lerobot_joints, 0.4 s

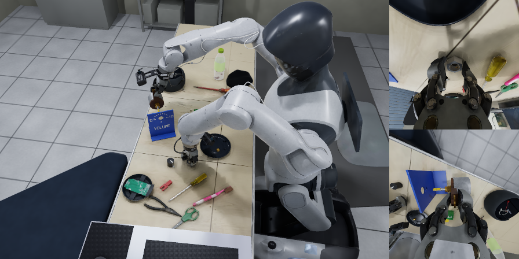R joints 45 -83 -62 -59 58 0 51, 621 -153 187, 38 10 -92, 38 -92 6, 15. L joints -45 -96 68 -91 41 -35 11, 412 96 16, 1 0 -100, -65 76 -1, 35. Camera 291 835 1122, 9 -64 -76, -99 -15 1
{"right_j1.pos": 45.2, "right_j2.pos": -82.7, "right_j3.pos": -62.4, "right_j4.pos": -58.9, "right_j5.pos": 58.0, "right_j6.pos": 0.4, "right_j7.pos": 51.4, "right_grip.pos": 13, "left_j1.pos": -45.1, "left_j2.pos": -95.7, "left_j3.pos": 68.1, "left_j4.pos": -91.4, "left_j5.pos": 40.7, "left_j6.pos": -35.0, "left_j7.pos": 11.0, "left_grip.pos": 29}

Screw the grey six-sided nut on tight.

{"right_j1.pos": 46.8, "right_j2.pos": -83.8, "right_j3.pos": -61.0, "right_j4.pos": -62.4, "right_j5.pos": 59.5, "right_j6.pos": 3.4, "right_j7.pos": 50.2, "right_grip.pos": 0, "left_j1.pos": -49.8, "left_j2.pos": -93.7, "left_j3.pos": 66.6, "left_j4.pos": -92.6, "left_j5.pos": 38.8, "left_j6.pos": -38.2, "left_j7.pos": 13.9, "left_grip.pos": 0}
